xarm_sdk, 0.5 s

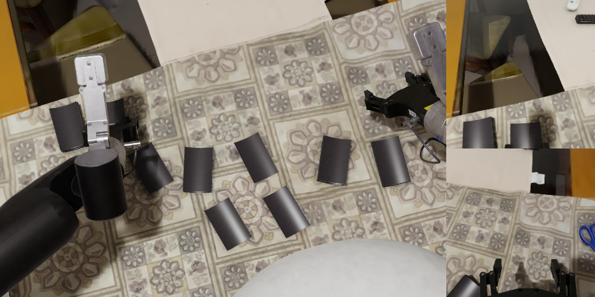R 451 -306 100, 70 14 -70, 20 -98 0, 69. L 517 157 51, 64 -5 -77, -9 -100 -1, 47. Camera 110 61 1080, 30 -7 -95, -23 -97 0
right.set_servo_cartesian([451.0, -306.2, 99.5, 179.7, -45.2, 12.0])
right.set_gripper_position(850)
left.set_servo_cartesian([517.4, 157.2, 51.5, -179.0, -40.0, -5.6])
left.set_gripper_position(576)

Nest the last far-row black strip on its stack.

right.set_servo_cartesian([450.8, -306.2, 99.4, 179.6, -45.3, 12.0])
left.set_servo_cartesian([521.3, 205.5, 53.6, -179.3, -40.1, 1.0])
left.set_gripper_position(442)
